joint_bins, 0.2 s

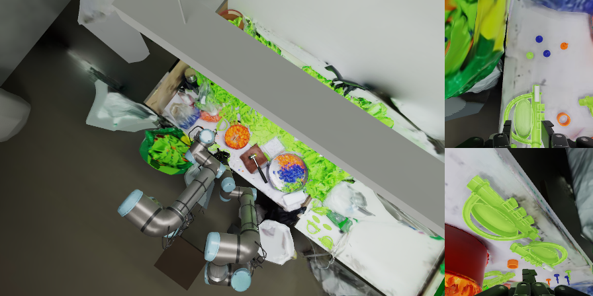R joints 119 -51 109 -194 -74 -15, 530 286 69, 46 58 -67, -78 63 0, 0. L joints 87 -75 110 -124 -90 84, 535 357 99, -1 0 -100, 100 5 -1, 37. Camera 454 199 1499, 7 5 -100, 57 -82 0

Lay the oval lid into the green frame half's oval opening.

128 128 128 128 128 128 0 128 128 128 128 128 128 106
